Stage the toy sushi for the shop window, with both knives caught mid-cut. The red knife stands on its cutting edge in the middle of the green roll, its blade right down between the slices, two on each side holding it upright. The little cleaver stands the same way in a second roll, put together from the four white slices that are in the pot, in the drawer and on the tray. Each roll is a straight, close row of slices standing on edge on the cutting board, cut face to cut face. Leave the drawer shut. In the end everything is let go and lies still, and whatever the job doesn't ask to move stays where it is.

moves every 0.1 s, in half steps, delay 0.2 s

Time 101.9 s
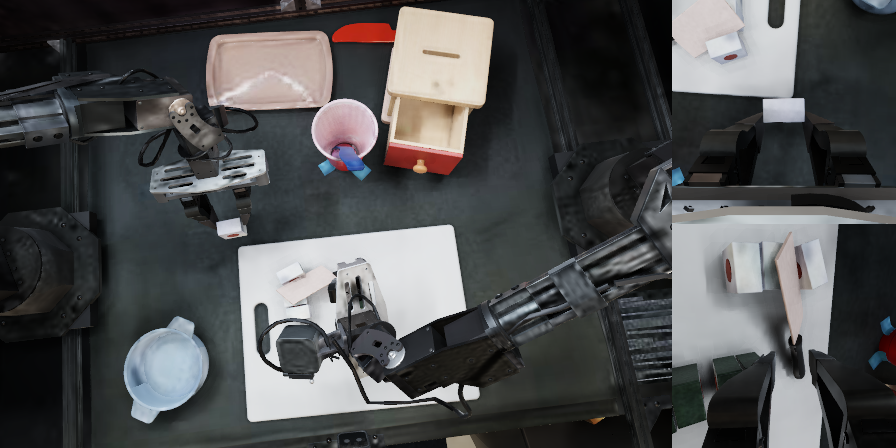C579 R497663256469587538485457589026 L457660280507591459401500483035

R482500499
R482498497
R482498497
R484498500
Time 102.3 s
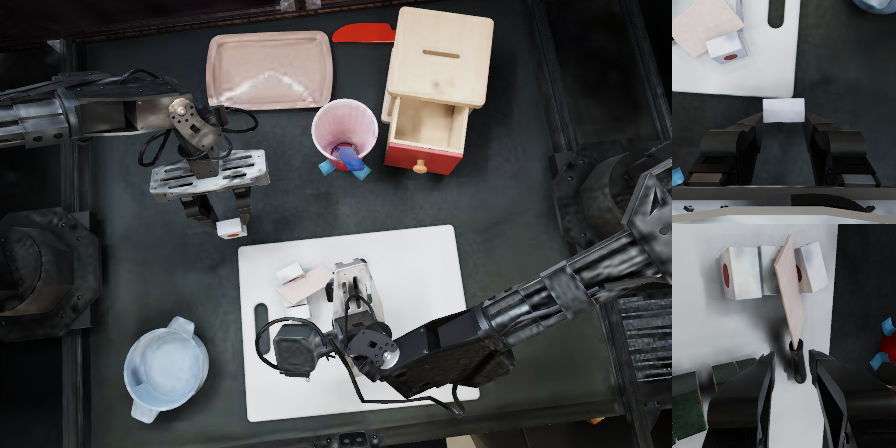C579 R497663257469587538486456589026 L457660280507591459401500483035

R488500500
R494500499
hold
hold
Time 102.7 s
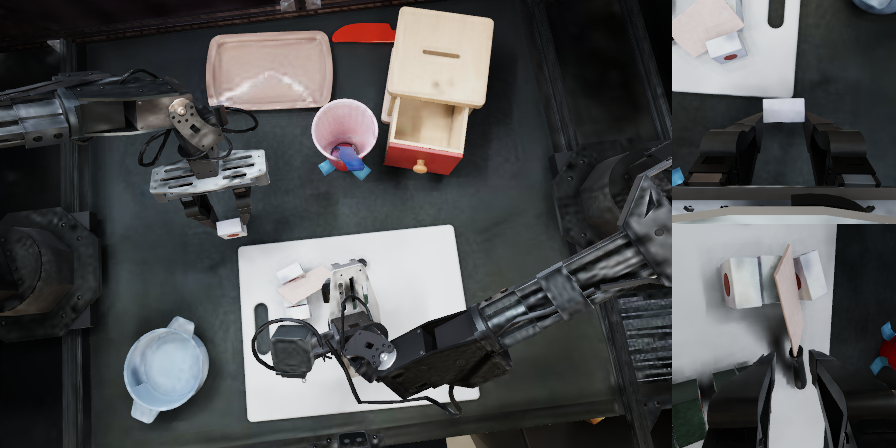C579 R495663256468587538487456589026 L457660280507591459401500483035

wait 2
R493510507
R488518512500502498500
R490518513
R492516511
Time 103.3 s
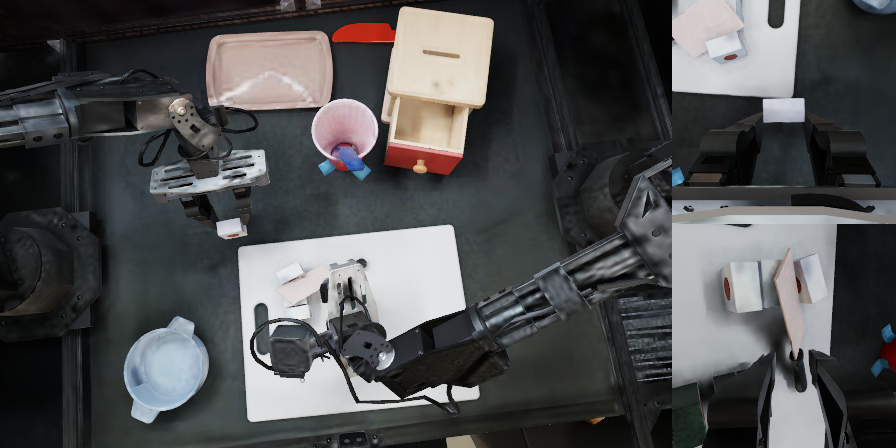C579 R494665257468586538487456589026 L457660280507591459401500483035

R495516509
R495516505
R495510505
R497512506
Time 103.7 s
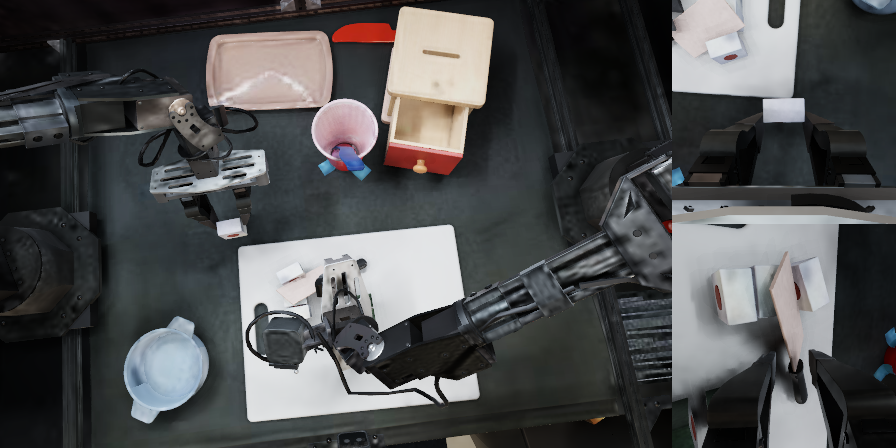C579 R493667259468587539488456589026 L457660280507591459401500483035

R495514505
R497514508
R497510506
R499508504
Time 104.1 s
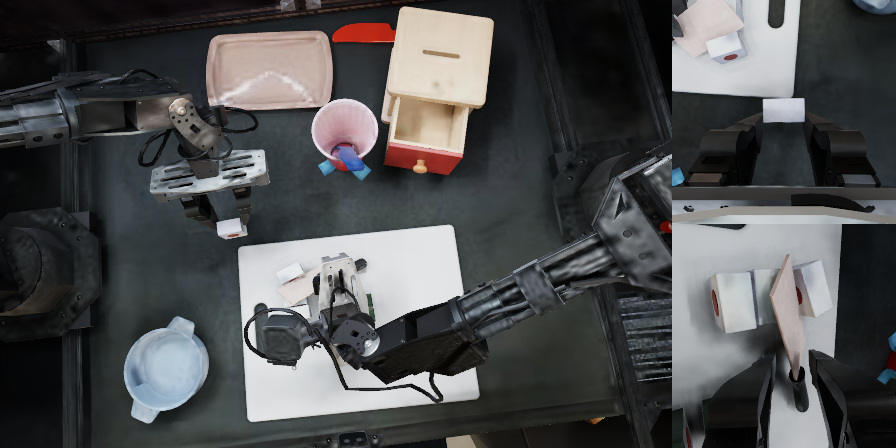C579 R492669259468587539488456589026 L457660280507591459401500483035

R499504504
R502504502
R502502502500500498474
R502502502500500500474
